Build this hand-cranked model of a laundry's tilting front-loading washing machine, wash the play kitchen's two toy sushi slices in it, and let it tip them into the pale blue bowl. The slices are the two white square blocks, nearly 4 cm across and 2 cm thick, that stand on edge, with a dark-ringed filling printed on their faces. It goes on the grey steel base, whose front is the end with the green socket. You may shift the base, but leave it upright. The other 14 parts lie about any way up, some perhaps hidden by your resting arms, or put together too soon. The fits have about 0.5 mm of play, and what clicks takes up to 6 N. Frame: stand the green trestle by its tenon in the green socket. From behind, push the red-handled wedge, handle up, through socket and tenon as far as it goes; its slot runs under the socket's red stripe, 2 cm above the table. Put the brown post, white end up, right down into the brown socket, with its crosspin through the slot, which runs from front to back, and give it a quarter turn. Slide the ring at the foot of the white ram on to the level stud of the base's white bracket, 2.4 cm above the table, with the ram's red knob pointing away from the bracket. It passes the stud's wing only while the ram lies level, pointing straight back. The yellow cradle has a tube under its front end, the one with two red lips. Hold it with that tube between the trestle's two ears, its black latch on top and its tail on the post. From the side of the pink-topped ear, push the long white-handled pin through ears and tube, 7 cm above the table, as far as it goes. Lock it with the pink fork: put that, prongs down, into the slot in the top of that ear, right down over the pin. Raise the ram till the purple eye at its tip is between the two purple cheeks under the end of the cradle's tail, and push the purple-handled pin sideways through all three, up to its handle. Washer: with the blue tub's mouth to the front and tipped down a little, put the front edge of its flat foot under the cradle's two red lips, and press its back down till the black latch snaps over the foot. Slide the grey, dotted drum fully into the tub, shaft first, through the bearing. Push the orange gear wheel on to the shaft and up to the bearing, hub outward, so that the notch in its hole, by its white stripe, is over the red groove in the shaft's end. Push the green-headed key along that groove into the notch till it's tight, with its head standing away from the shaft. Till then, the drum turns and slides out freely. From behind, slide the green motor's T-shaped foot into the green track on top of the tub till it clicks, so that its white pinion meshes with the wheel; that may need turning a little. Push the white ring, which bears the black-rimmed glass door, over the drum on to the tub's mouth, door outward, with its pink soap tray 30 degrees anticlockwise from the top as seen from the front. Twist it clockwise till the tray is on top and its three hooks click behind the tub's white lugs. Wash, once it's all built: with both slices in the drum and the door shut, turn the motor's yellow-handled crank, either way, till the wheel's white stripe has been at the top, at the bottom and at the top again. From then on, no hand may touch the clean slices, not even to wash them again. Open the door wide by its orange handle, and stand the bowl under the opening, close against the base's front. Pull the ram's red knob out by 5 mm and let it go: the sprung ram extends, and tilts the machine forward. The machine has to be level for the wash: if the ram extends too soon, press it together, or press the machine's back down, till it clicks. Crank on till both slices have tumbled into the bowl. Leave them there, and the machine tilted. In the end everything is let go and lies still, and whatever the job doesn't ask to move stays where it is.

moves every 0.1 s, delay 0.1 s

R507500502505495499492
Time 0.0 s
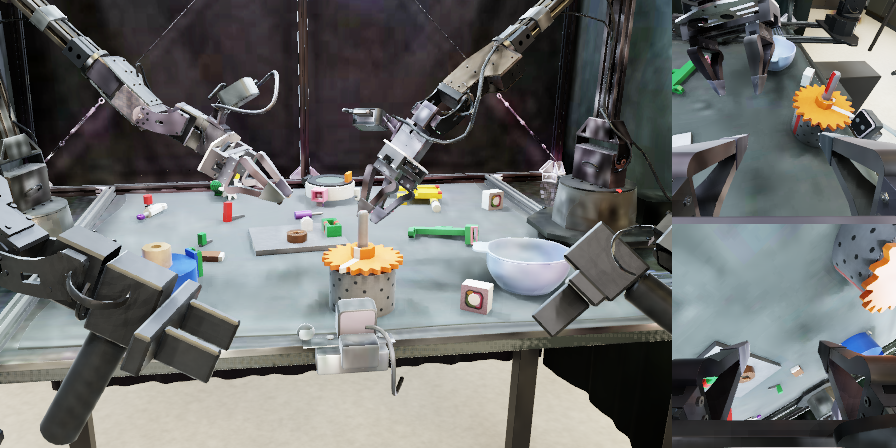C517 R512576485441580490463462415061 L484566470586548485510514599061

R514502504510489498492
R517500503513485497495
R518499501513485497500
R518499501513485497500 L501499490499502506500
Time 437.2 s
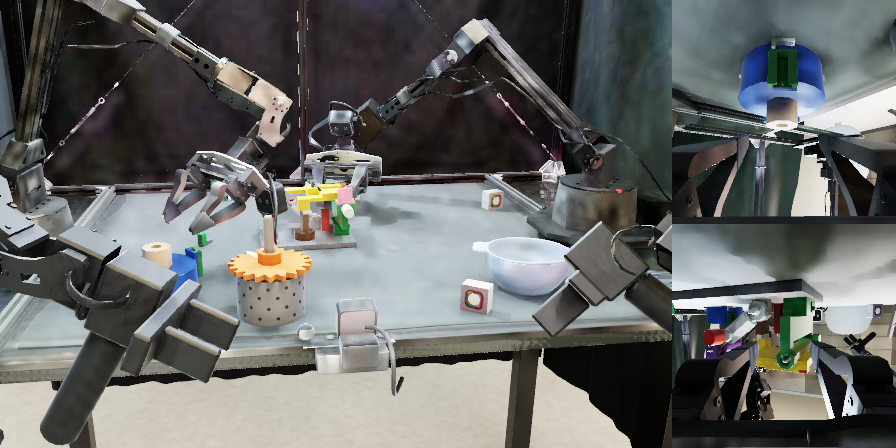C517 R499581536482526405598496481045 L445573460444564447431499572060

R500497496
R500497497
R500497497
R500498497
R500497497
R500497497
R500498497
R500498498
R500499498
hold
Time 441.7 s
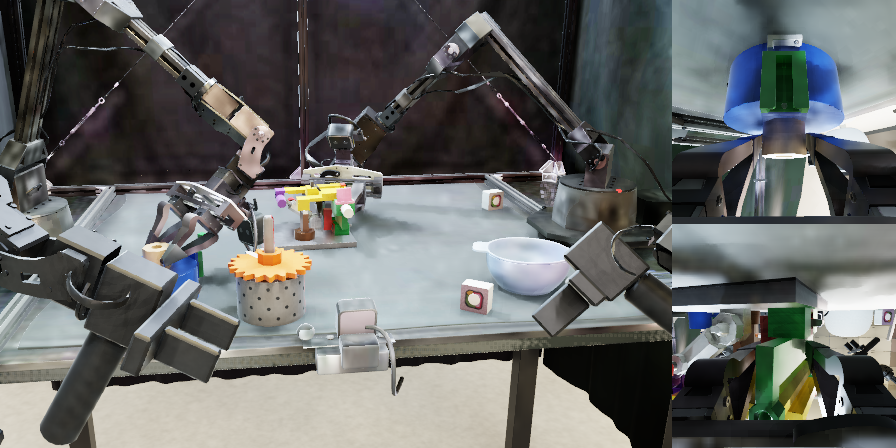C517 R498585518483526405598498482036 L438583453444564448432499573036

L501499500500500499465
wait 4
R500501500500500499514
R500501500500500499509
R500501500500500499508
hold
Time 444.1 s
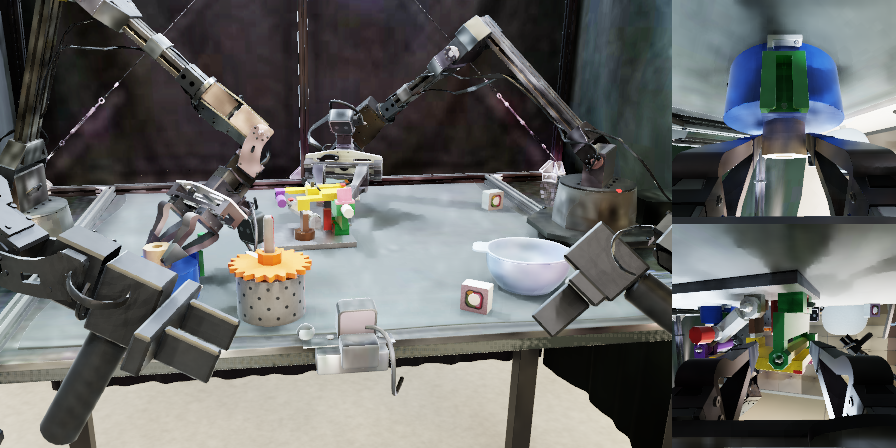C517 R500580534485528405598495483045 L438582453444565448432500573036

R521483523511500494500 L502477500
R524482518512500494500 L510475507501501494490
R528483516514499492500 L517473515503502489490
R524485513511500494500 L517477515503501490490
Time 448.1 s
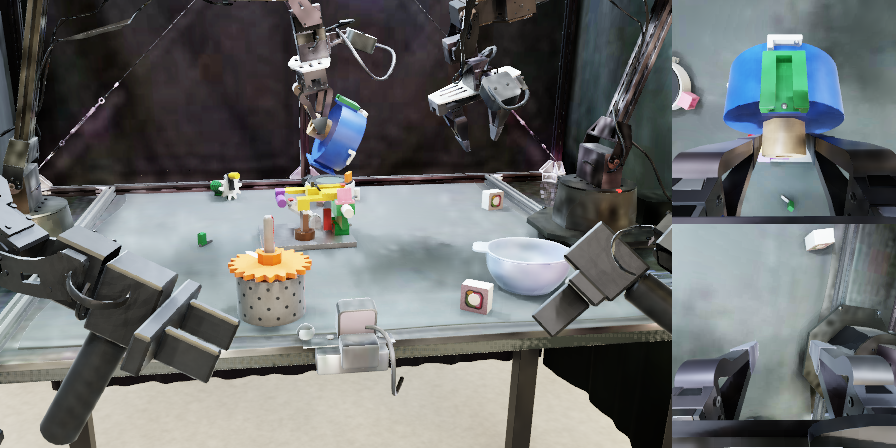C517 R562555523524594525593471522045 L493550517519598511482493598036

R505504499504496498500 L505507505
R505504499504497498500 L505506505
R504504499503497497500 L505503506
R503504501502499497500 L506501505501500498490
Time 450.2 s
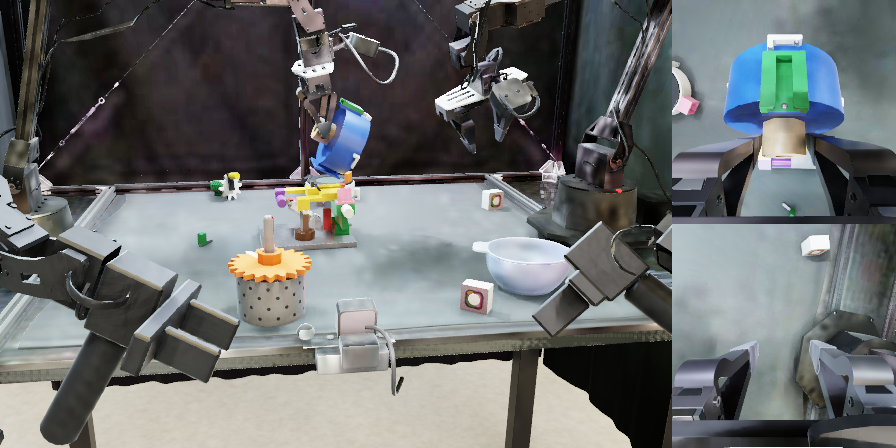C517 R564555522524592531591468525045 L495552518521597511482492598036

L502500502
L502500502
L502499501
L502499501
L502499501
L502499501
hold
hold
L501498501
L501498500
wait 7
L499504501497499500490
L498509502493499500490
L498510503491499499490
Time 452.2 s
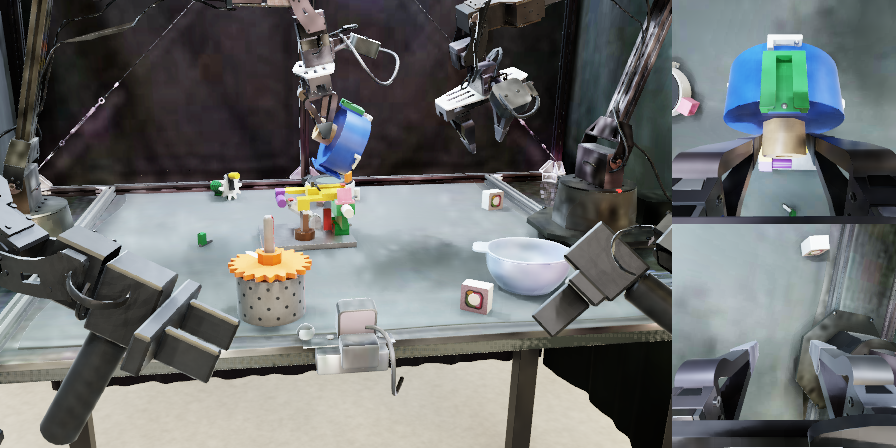C517 R564555522524592531591468525045 L495552518521597510482494598036

L497512503490499499490
L497513501490500500490
L497514500490500500490
L496515499493500501490
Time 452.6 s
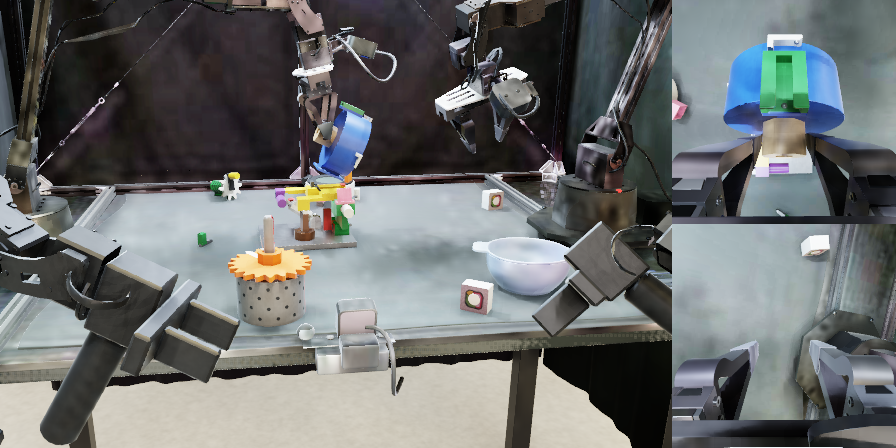C517 R564555522524592531591468525045 L495554520524597500481505598036

L496514498496499501490
L497513496
L497511497
L497511496
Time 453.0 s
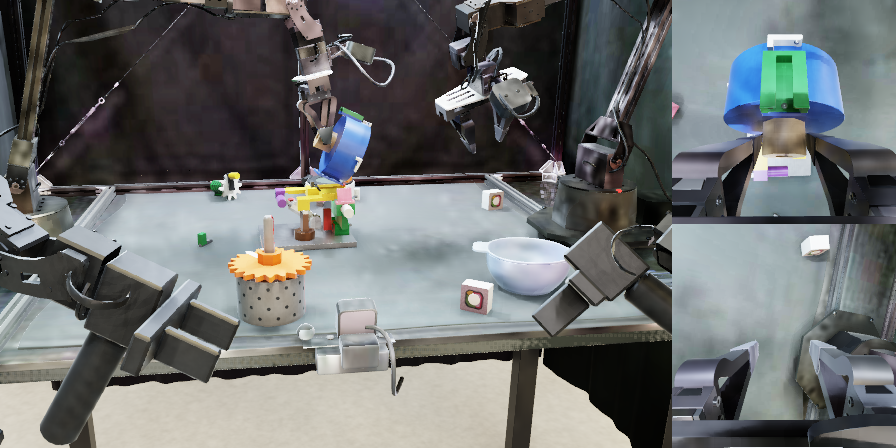C517 R564555522524592531591468525045 L495556521525597497481508598036

L497511496
L497509496
L497508496
L497506496
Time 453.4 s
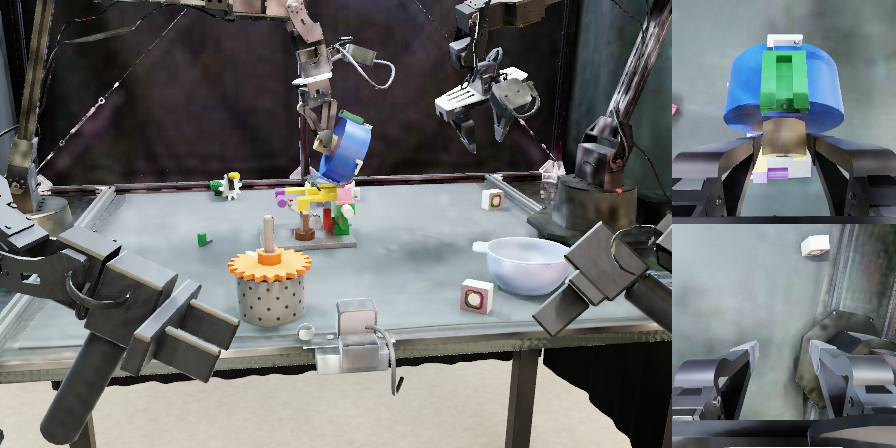C517 R564555522524592531591468525045 L496557521525597497481508598036

L497506496
L497506496
L497506496
L497506496
L497506496
L497506497
L497506496
L497505498
L497505497
L497505497
L497505497
L497505497
L497505497
L498504497
L499502498
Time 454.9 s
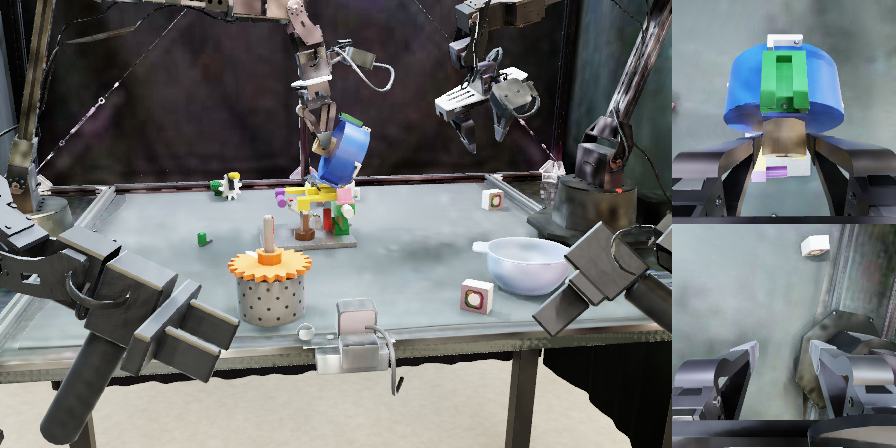C517 R564555522524592531591468525045 L495558520524597496480509598036

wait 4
L499502501
L498502503
L499501504
L500500504
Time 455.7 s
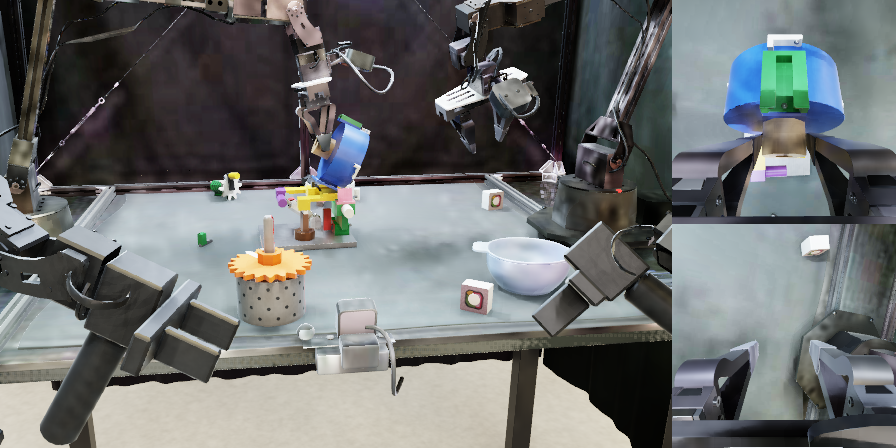C517 R564555522524592531591468525045 L495559520524597496481509598036

L500500505
L499500507
L498499507501500499490
L498498506502500499490
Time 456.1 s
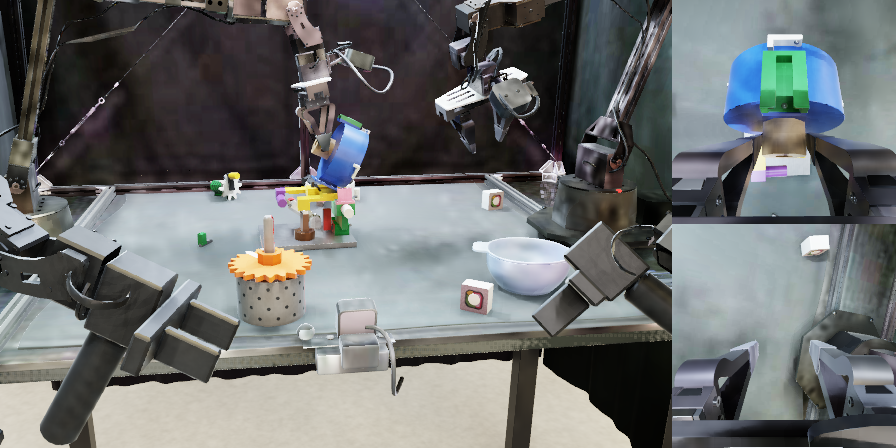C517 R564555522524592531591468525045 L494559520524597495481510598036

L498498505503499499490
L499497503503499500490
L499498502504499500490
L499498501504499500490
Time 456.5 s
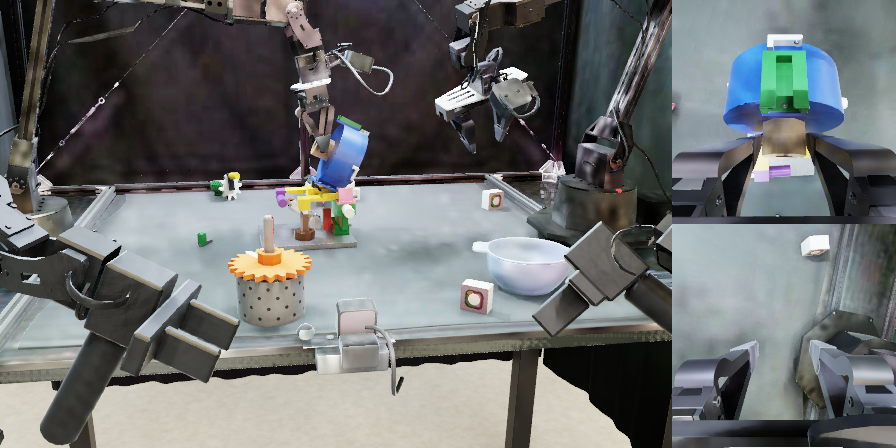C517 R564555522524592531591468525045 L494559521524597497482507598036

L499498502504499500490
L499498502503499500490
L499498502503499500490
L500499500503499500490
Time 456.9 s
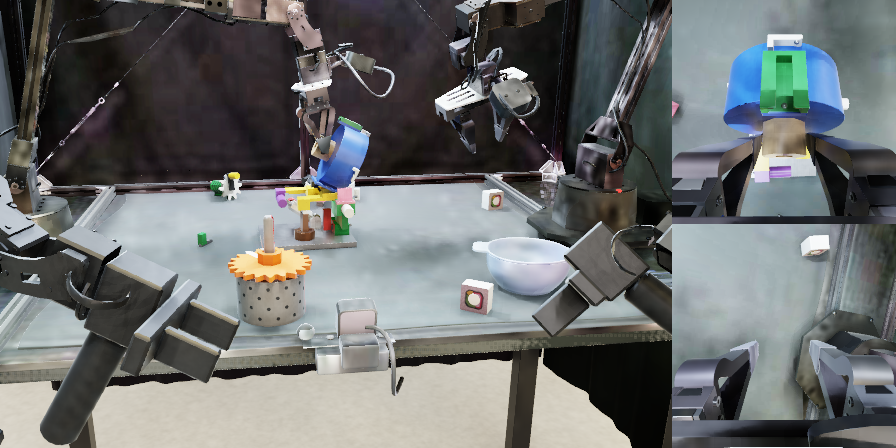C517 R564555522524592531591468525045 L495560520523597500482504598036

L499499500504498500490
L499499500504498500490
L499500500
L499500501
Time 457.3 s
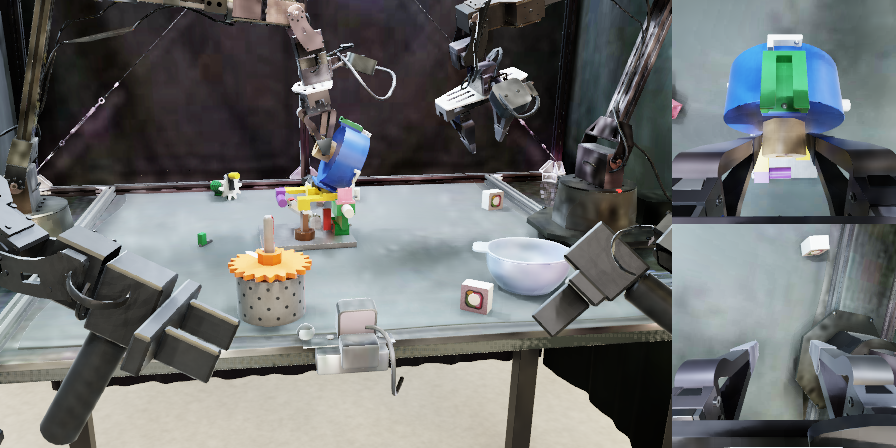C517 R564555522524592531591468525045 L495560520523597504482500598036

hold
hold
hold
L498500501
L499500502
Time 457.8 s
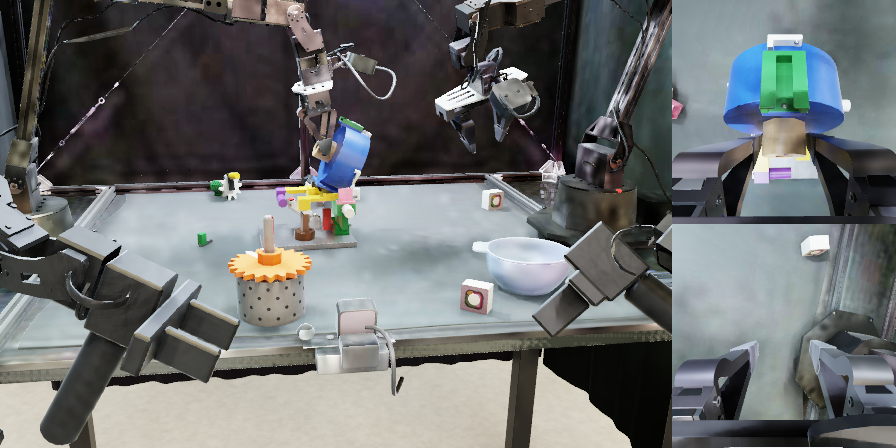C517 R564555522524592531591468525045 L495560520523597504481500598036

L499500502
L499499502
L499500502
L499500502
L499500502
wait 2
L501500501500500498490
L502500501500500497490
L503501501500500495490
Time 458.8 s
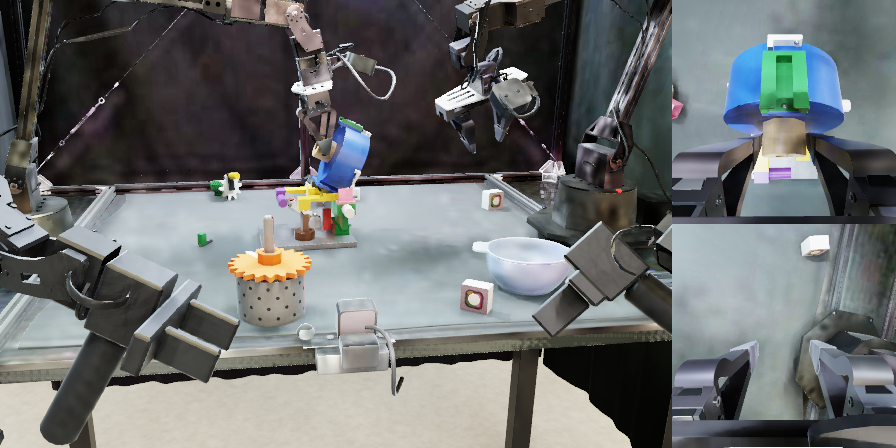C517 R564555522524592531591468525045 L495560520524597505481500598036

L503501501500500493490
L501501501500500492490
L500501501501500492490
L500501501501500493490
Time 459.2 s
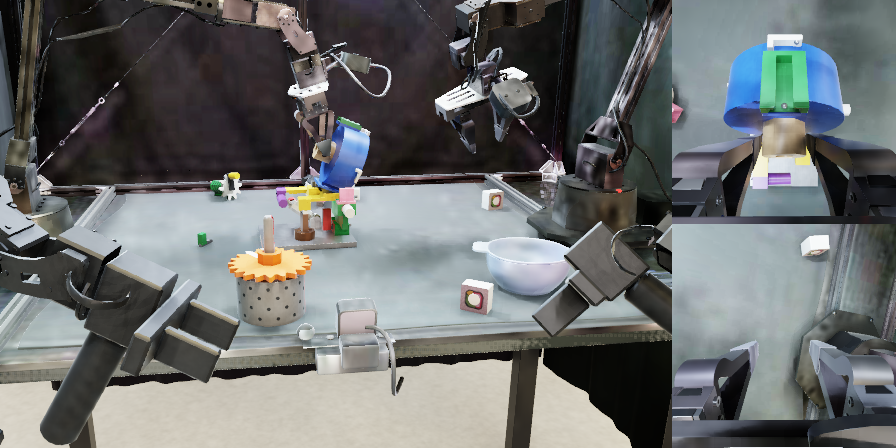C517 R564555522524592531591468525045 L495560520531595506480500598036

L499502501501500493490
L501502501501501493490
L503502501501501493490
L504504502500500495490
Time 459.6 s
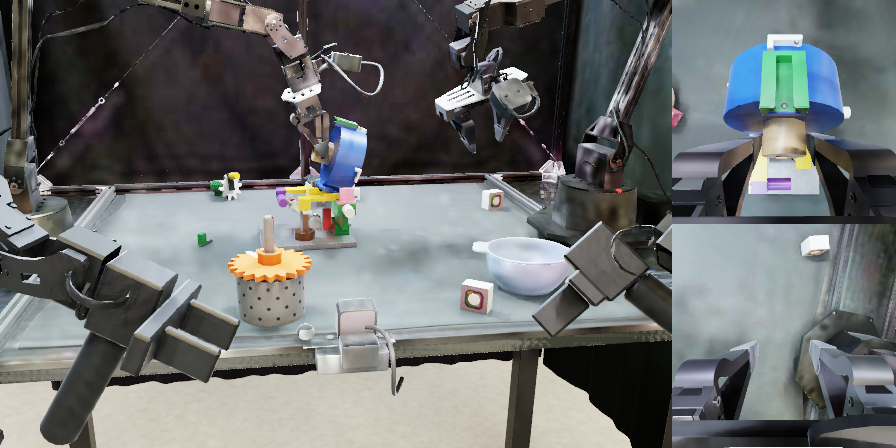C517 R564555522524592531591468525045 L495561520538592507480500598036

L506505502500500497490
L506507502
L504503502500501499490
L504501502500501498490
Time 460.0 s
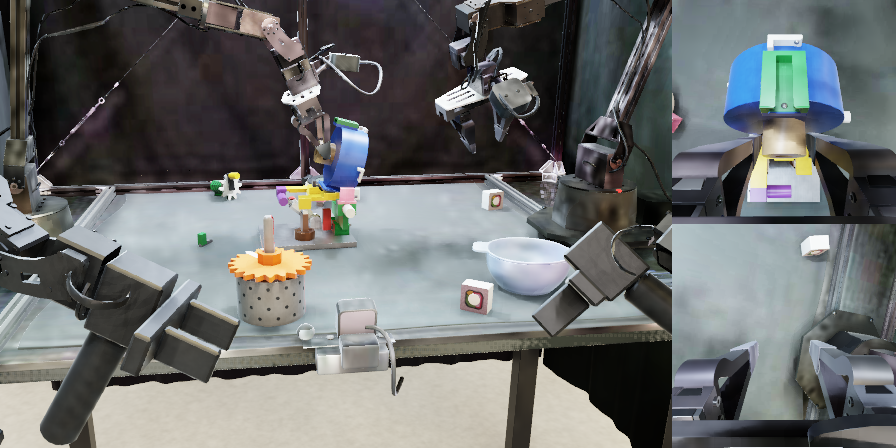C517 R564555522524592531591468525045 L496561520541591508480501598036

L504500502
L504501501
L504501502
L504501502
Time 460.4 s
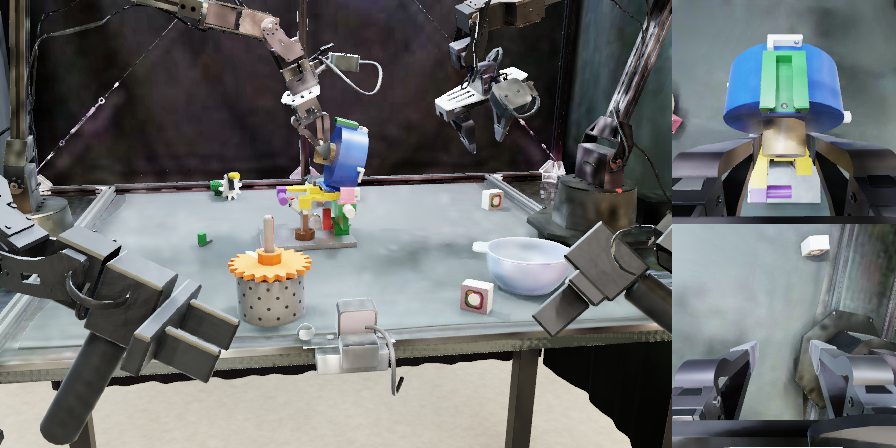C517 R564555522524592531591468525045 L496561520541591508481501598036

L504501502
L504501502
L504501502
L504501501
L504501502
L504501502
L504501502
L504501501
L504501502
L502500501500500496490
L501499501501500494490
L501500501501500493490
L501501501501501493490
L501501501501500492490
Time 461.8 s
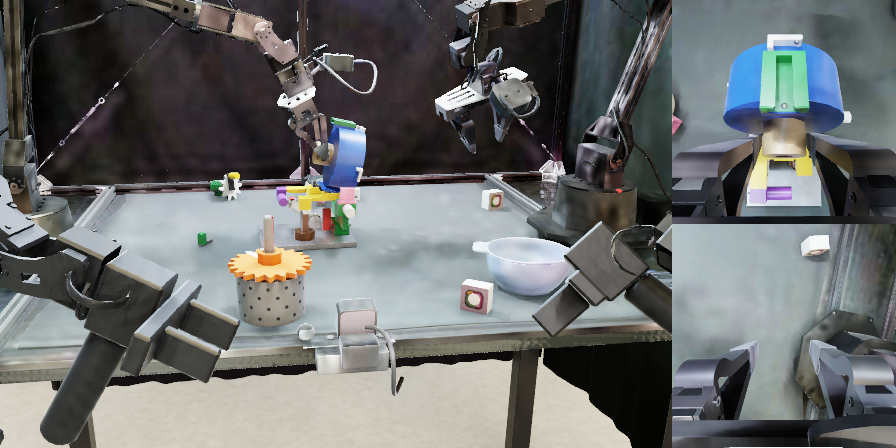C517 R564555522524592531591468525045 L495562520546589508481501598036

L501501501501500492490
L501502501501500492490
L501502501501500492490
L501503500501500492490
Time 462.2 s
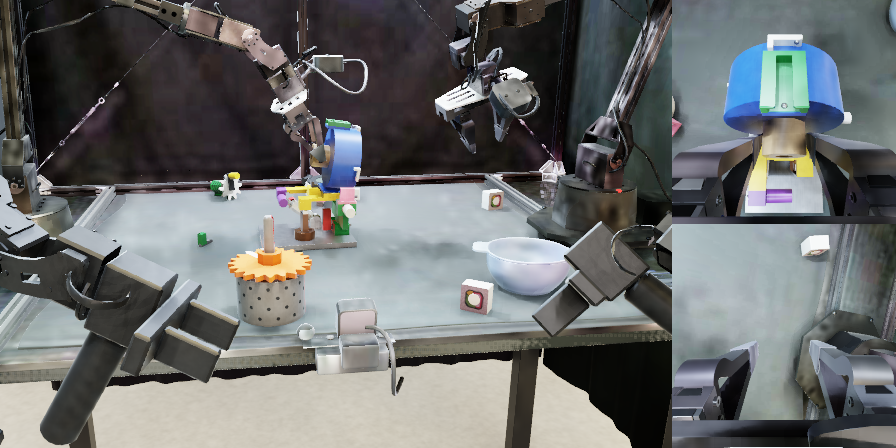C517 R564555522524592531591468525045 L494563520552585510481501598036

L501503501501500493490
L501504501501500493490
L501503501501500492490
L500503500501500492490
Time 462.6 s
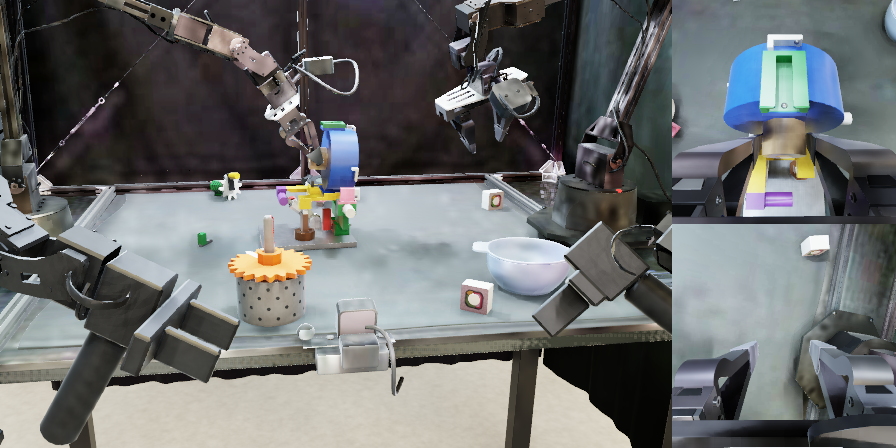C517 R564555522524592531591468525045 L493564519559580511481501598036

L500504500501500493490
L500504500501500493490
L500505501501500493490
L501505501501500493490
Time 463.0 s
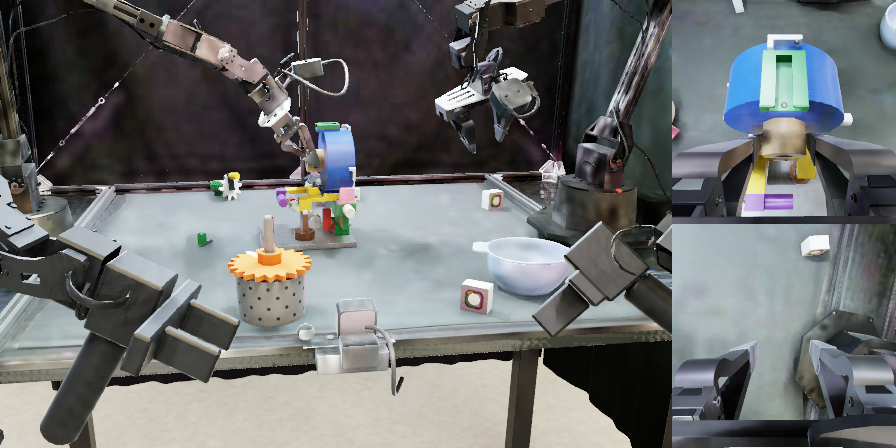C517 R564555522524592531591468525045 L492564519565575512481501598036

L500506500501500494490
L500506500500500496490
L500505500
L501506500
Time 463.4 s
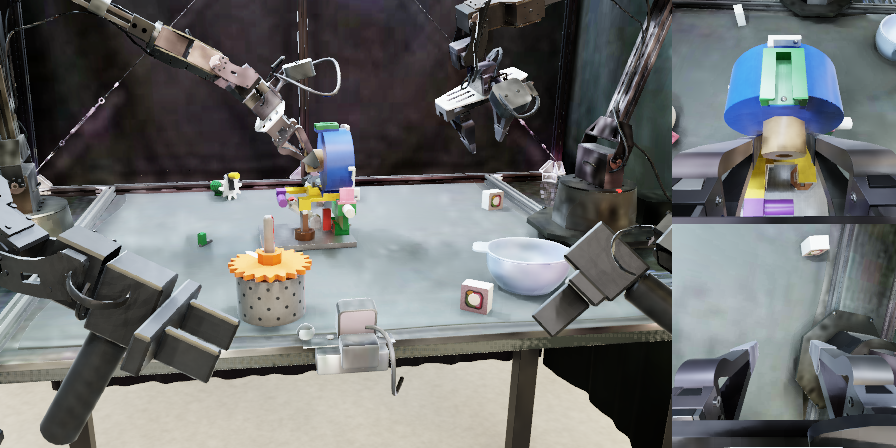C517 R564555522524592531591468525045 L492564519571570513481501598036

L501506500
L500506500
L500506500
L501505500
L501505500
L501505500
L501505500
L501505500
L500506500
L501505500
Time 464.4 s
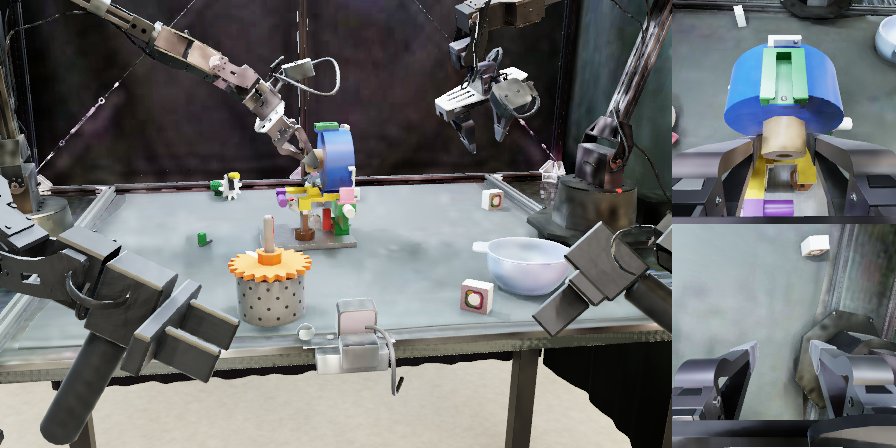C517 R564555522524592531591468525045 L492564519571569513481501598036

L500505500
L500506500
L500505501
L501504501500500502490
L502504501499500504490
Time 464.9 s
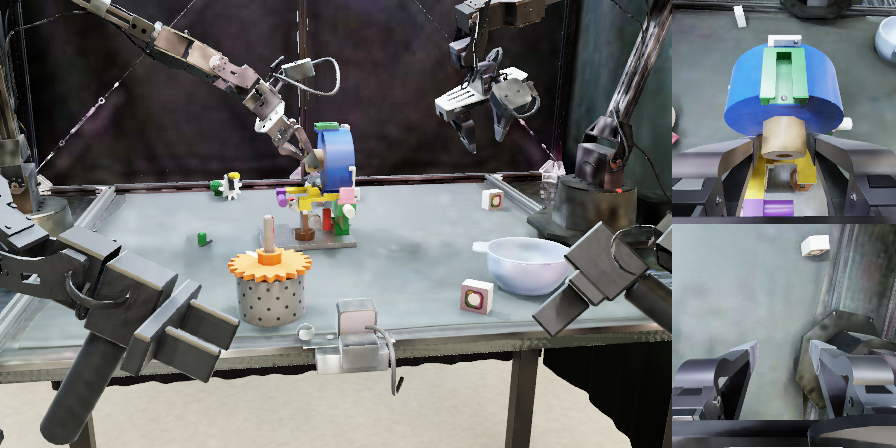C517 R564555522524592531591468525045 L492564519571569513481501598036

L502498501500500504490
L501492502
L500495501
L500497501500501501490
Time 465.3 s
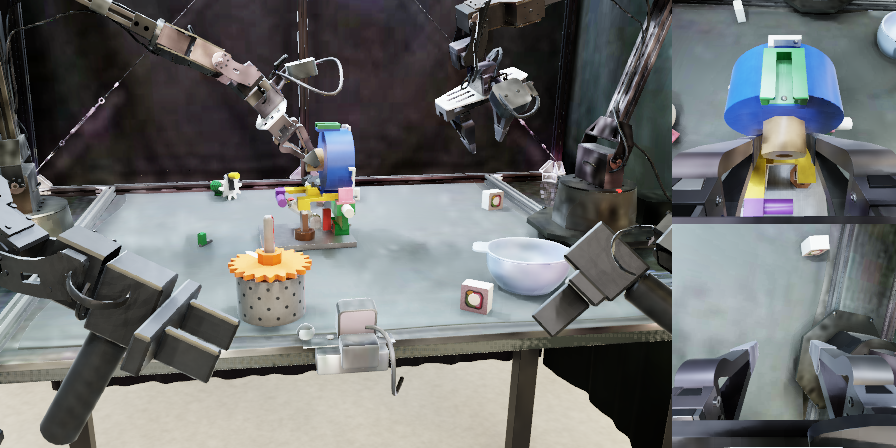C517 R564555522524592531591468525045 L492564519568572513481501598036

L501497501
L502497501
L502497501
L502497501
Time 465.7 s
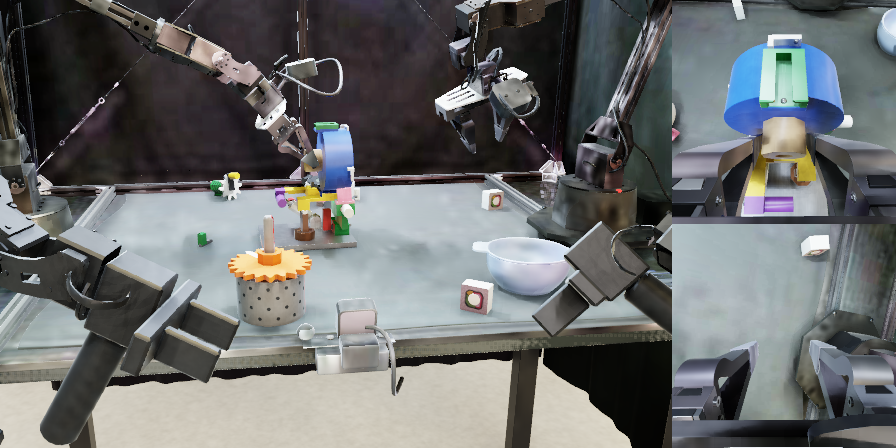C517 R564555522524592531591468525045 L492564519568573512481501598036

L502497501
L502497501
L502497501
L502497501
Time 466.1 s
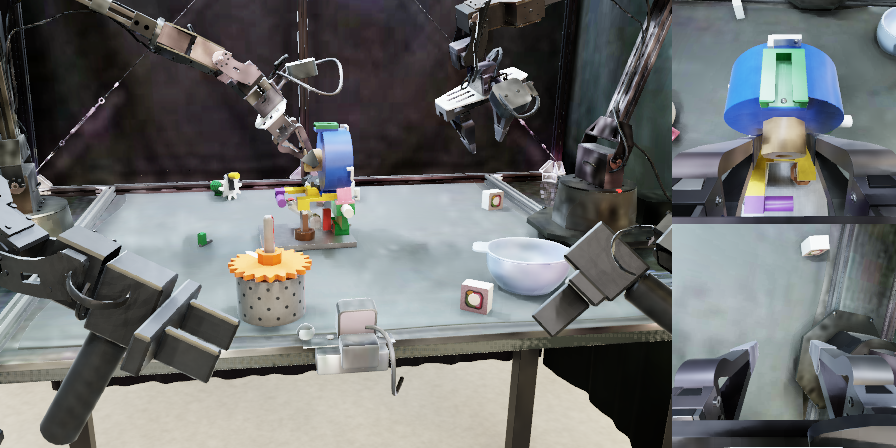C517 R564555522524592531591468525045 L491564519567573512481501598036

L502498501
L502498501
L502497500
L502497501
L502497500
L502498500
L502498500500499499515
L502498501500500499515
L502498500500500499514
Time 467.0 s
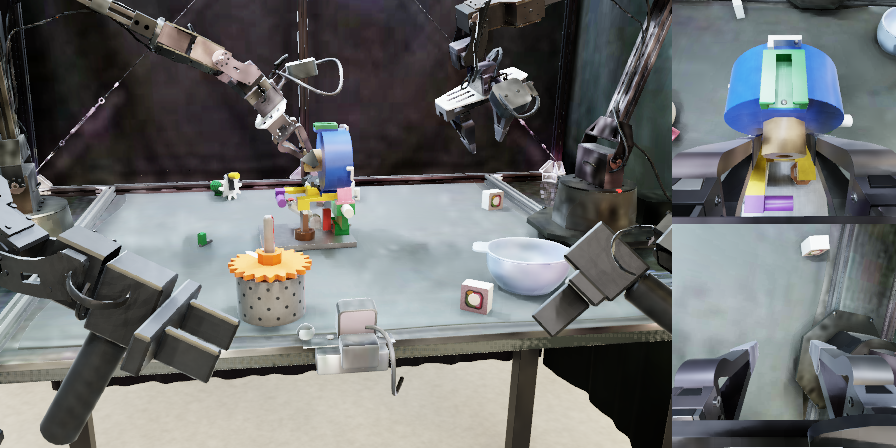C517 R564555522524592531591468525045 L491564519567573512481501598042

L502498500
L502498500
L502498500
L502497500
L502497500
L502497500
L502498500
L502497500
L502498500
L502497501
L502498500
L502498500
L502498500
L502498500
L502498500
L502498500
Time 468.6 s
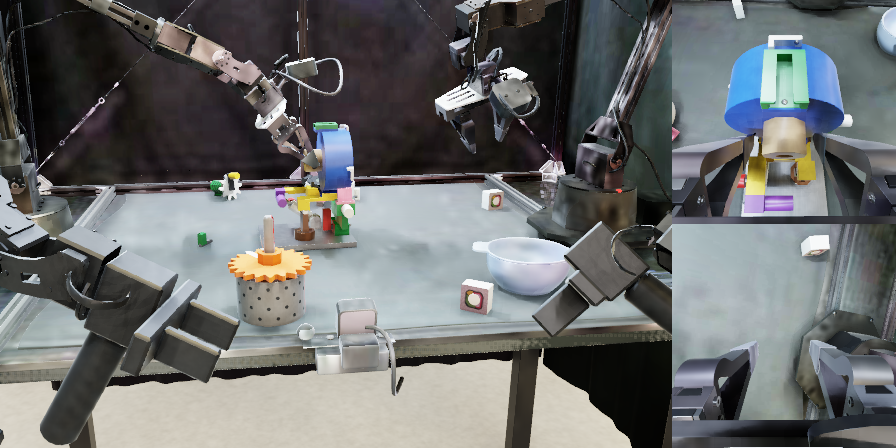C517 R564555522524592531591468525045 L491564519567573512481501598050

hold
L501499500
R498500493503493502485 L492490498500500500494
R497500486506487503485 L483482497500499500494
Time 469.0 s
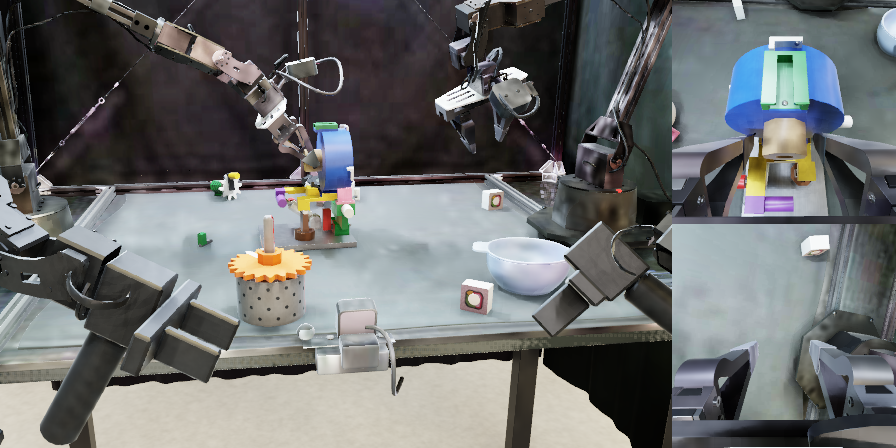C517 R564555522523592532591468526040 L491564519567573512481501598048

R496501480509482504491 L477475491494496499500
R495502480510481504500 L473477484488492499500
R495501481510482505500 L475482482485490500500
R495501481510482505500 L478487481484490500500
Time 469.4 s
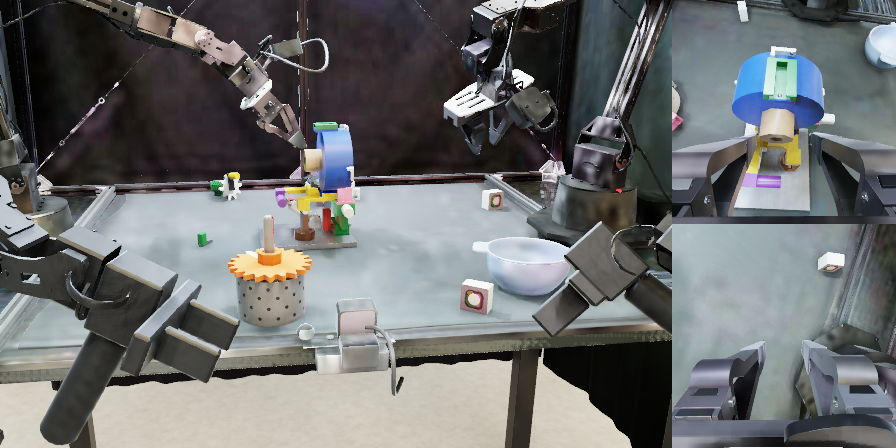C517 R562555515509589546585469543031 L484554515568572509473513595045

R495500480510482505500 L481491479483490501500
R496500480510482506500 L482491478482490501500
R495500480510482506500 L483493477483490501500
R495500480510482506500 L483494477483490501500
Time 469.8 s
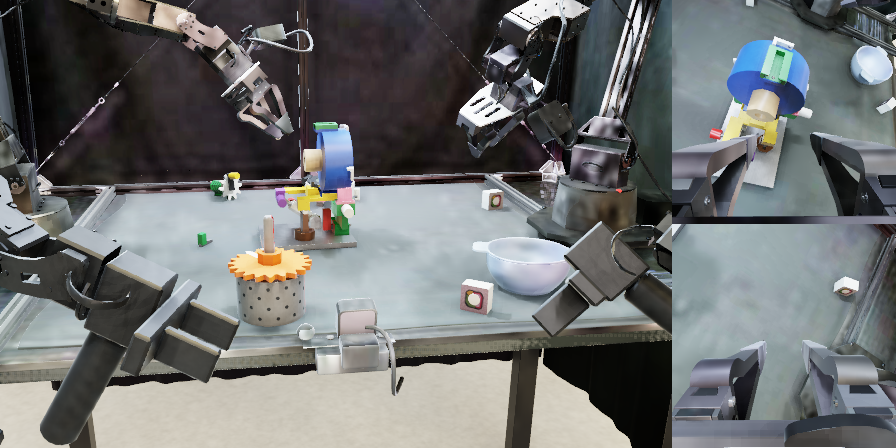C517 R560555508494584555577469556031 L480550510568573504462530587045

R495500479510482507500 L485496477483490502500
R494499478509482508500 L487498477483491503500
R494499478509482508500 L489501476483491503500
R494499478509482508500 L491505476483491503500
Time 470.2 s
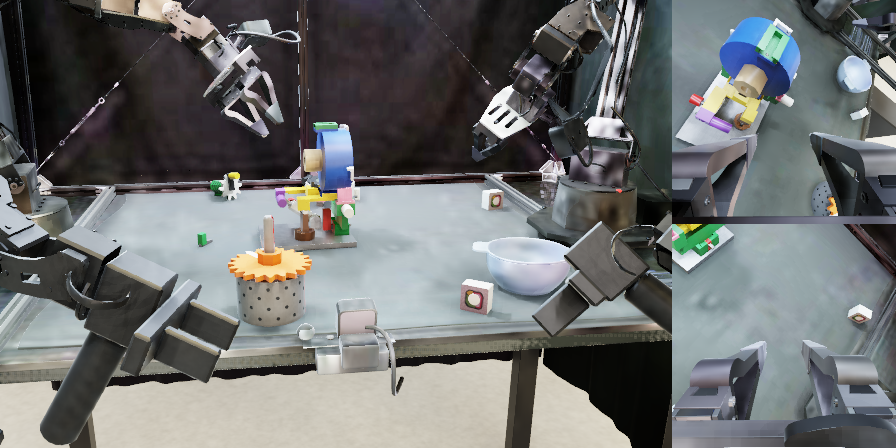C517 R558555501475576560566468568031 L476547503568573498450548573045

R494500476510483509500 L493507476483490504500
R494499476509483510500 L495509475483490504500
R493499475509483510500 L496513474483491505500
R493499474509483510500 L497516475483491506500
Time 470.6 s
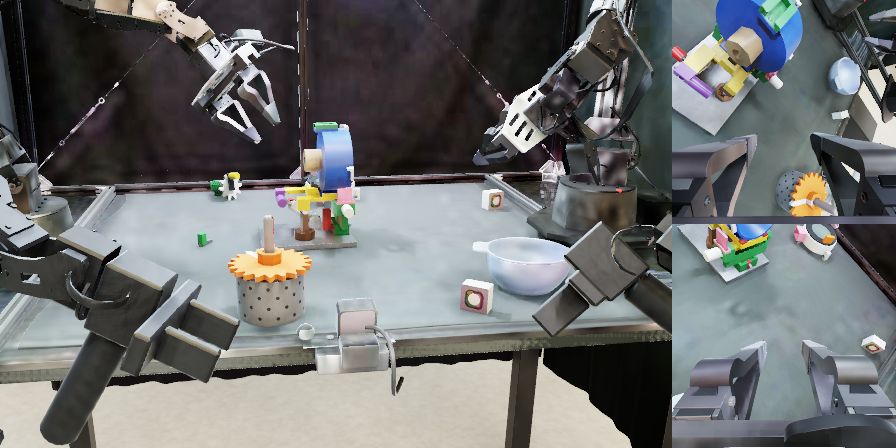C517 R556554492455566560554466577031 L475547495567574491440560553045

R493499473509483511500 L498516476483490507500
R493499473508483512500 L498516476484490507500
R493498471508483512500 L497514476484491506500
R493498470508483512500 L497515476484491507500
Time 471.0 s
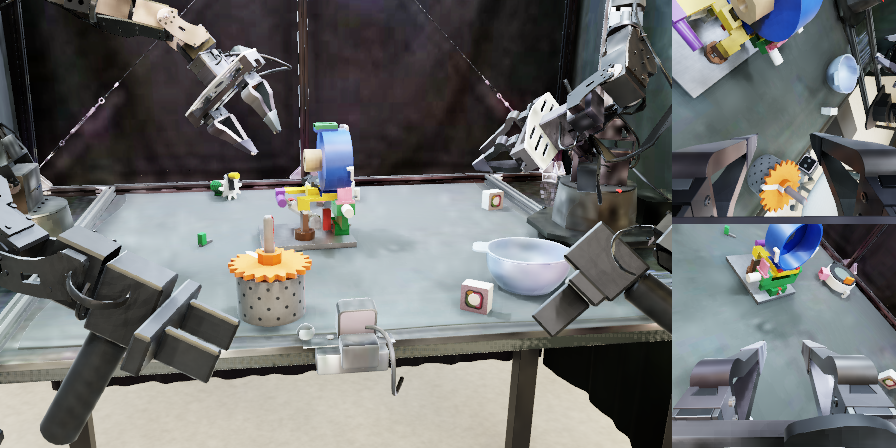C517 R553554481433551554540464584031 L475550487565574484431566528045

R492498468507483513500 L497514476484490507500
R492498468506483513500 L497514475484490508500
R493497468505484512500 L497515475484491508500
R493496469503486511500 L496515476485491509500
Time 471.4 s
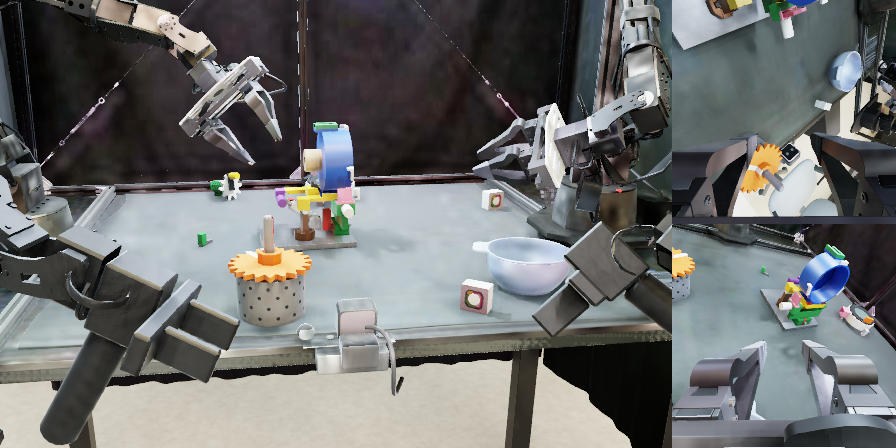C517 R551554472419538544530463588031 L476552480563574478425566507045

R494496473503488510500 L496515476485490509500
R494496474502489510500 L496515476485490509500
R495496477501490508500 L496515476485491510500
R496496480501491507500 L496515476485491510500
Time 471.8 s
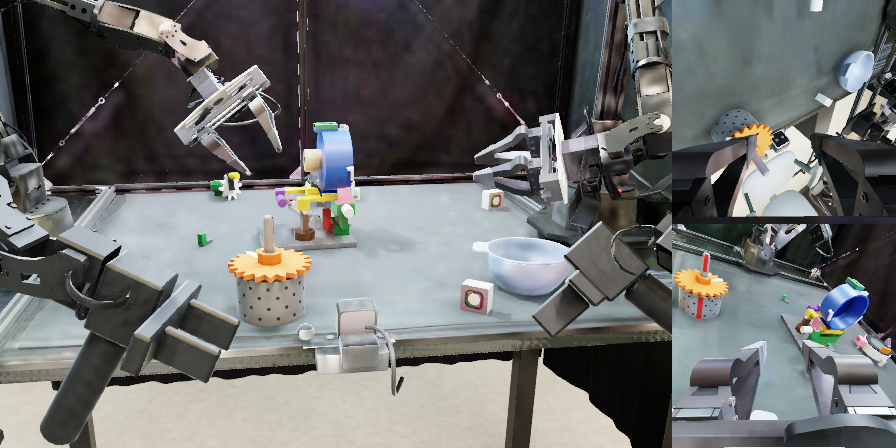C517 R549554463410527534522461590031 L476554472561574472421559484045

R497496483500493506500 L497513475485491510500
R498496485500494505500 L498512475485490510500
R498496488499496504500 L497513475485490511500
R499496490499496503500 L496513476486490512500
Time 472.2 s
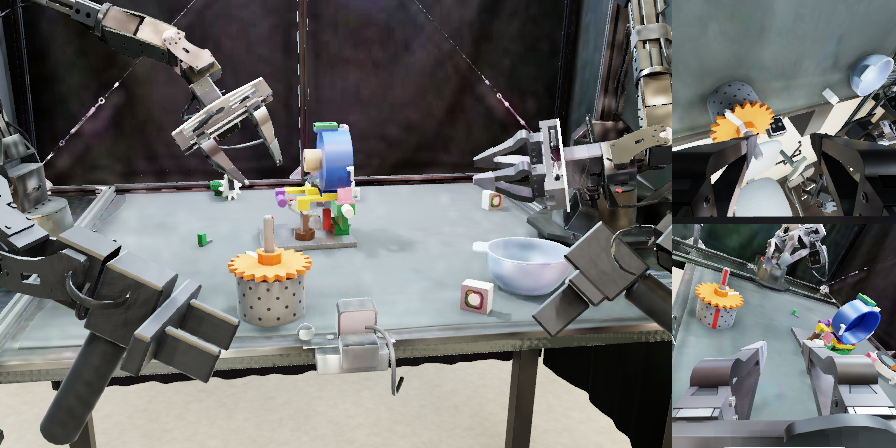C517 R547554459406522528518461590031 L476556465558574465419546463045

R500496494499497502500 L496514476486491512500
R500497496 L496513476486491512500
R500497497 L496512476486491512500
R500497498 L496511477488491512500
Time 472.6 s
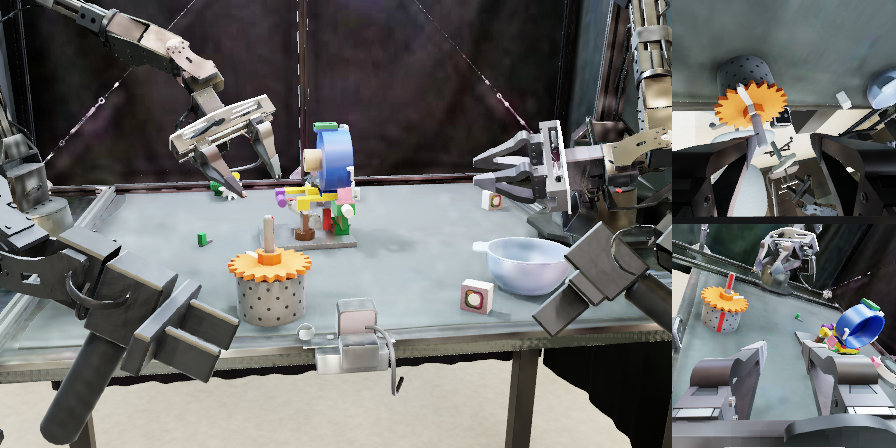C517 R547553457406520526517461591031 L476559457553574459420528446045

R501497498 L497509484492494509500
R501497498 L498507486493496507500
R501497498 L499505487493496506500
R500497499 L499504487494496506500
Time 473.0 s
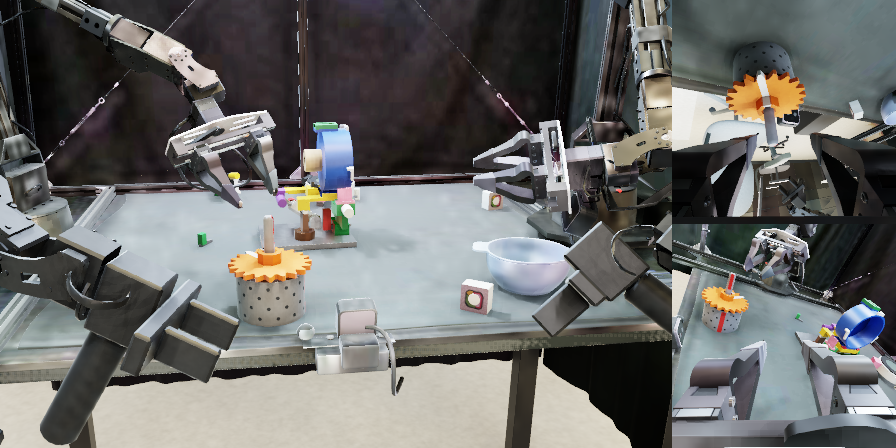C517 R547553457406520526516461591031 L476562452550575456423514437045

R500497499 L499503490496498504500
R500497498 L499503491496498504500
R500497499 L499503491495497505500
R500498499 L499503491496497504500
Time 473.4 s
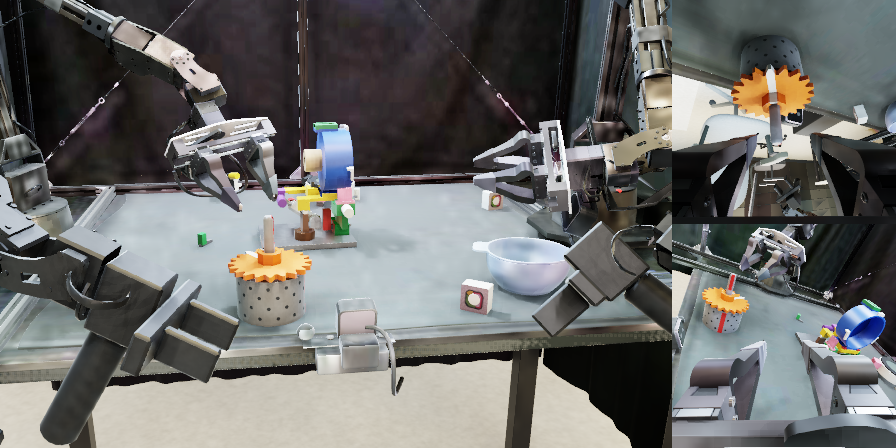C517 R547553457405520526516461591031 L476563450548574454425507434045

R500497499 L498503491496498504500
R500498499 L498504491496498504500
R500498499 L498503493497499503500
R500498499 L497503495
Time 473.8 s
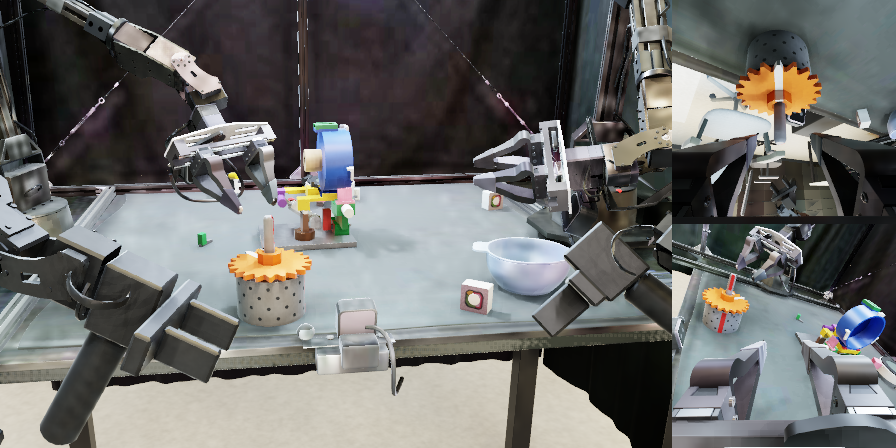C517 R547553457405520526516461591031 L476563448547574452428502431045

R500497499 L497503497
R500497499 L497503497
R500497499 L498502497
R500497499 L498502497
R500498499 L497503497
R500498499 L497503497
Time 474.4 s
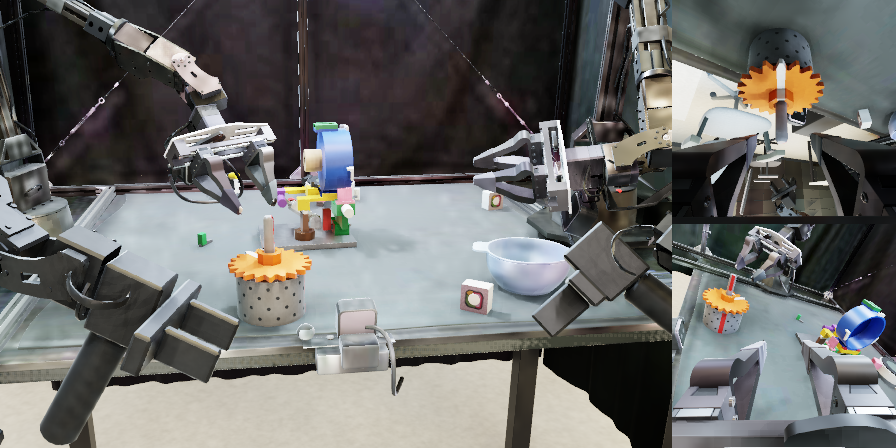C517 R547553457405520525516461591031 L476563448547574452428501431045

R501498500 L498502497
L498502497
R501498500 L497503497
L497503497
L498502497
L497503497
L497503497
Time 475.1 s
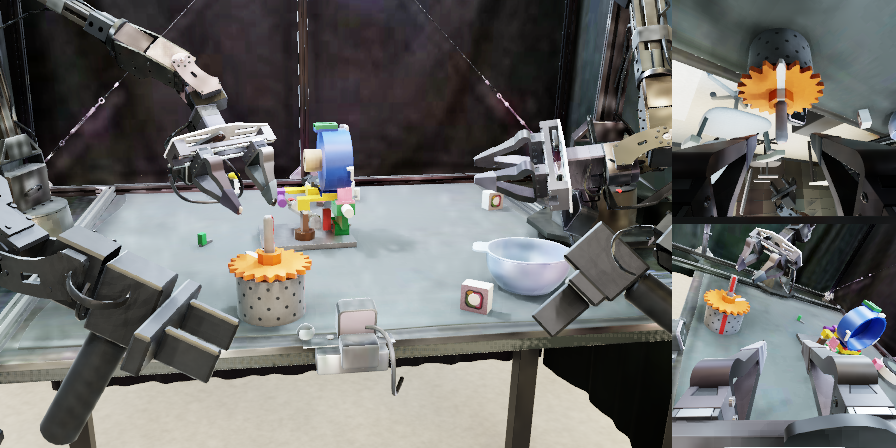C517 R547553457405520525516462591031 L476563448547574452428501431045

L498502497
L498502497
L498502497
L497503497
L497503497
L498502498
L498502498
L498502498
L498502498
L498502498
L498502498
L498502498
L498502498
L498502498
L499502498
L499501498
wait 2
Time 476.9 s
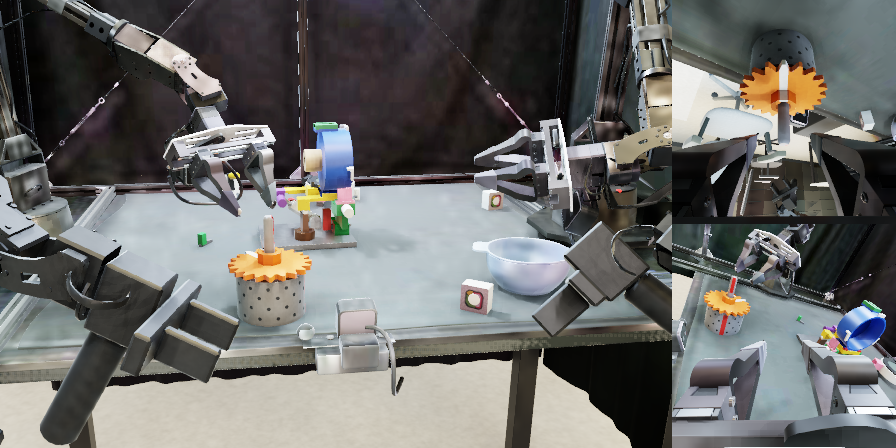C517 R547552457405520525516462591031 L476564447546574451428500431045

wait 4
L503505498501500500495
L506509496501500500495
L507510494
L508510494
L507509493
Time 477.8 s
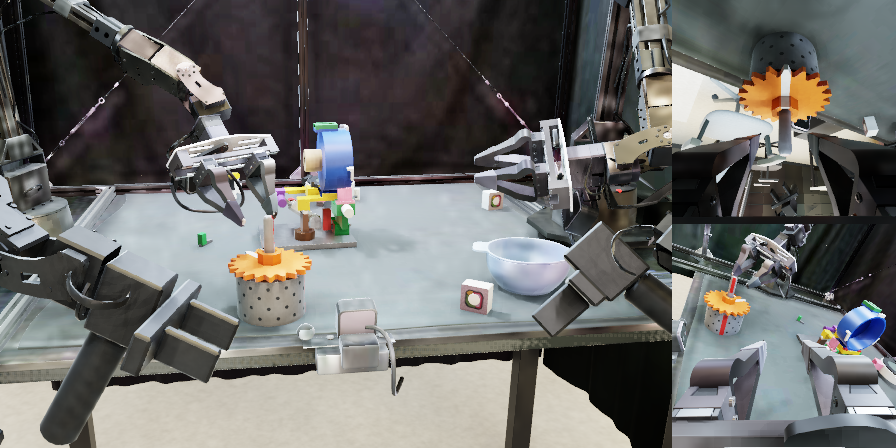C517 R547552457405520525516462591031 L477567446545575452428499431040

L507509493
L506505496
L505503496
L505503496
